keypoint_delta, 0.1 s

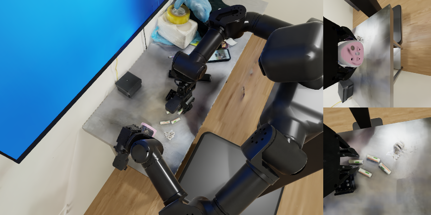R 102 1035 579, -4 100 -5, -78 0 63, 26. L -75 969 407, 26 86 44, -86 1 50, 77. Camera 1059, 0 87 50, 100 0 0

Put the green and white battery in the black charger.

R501509500504501497497501503 L500500500512500493488500507
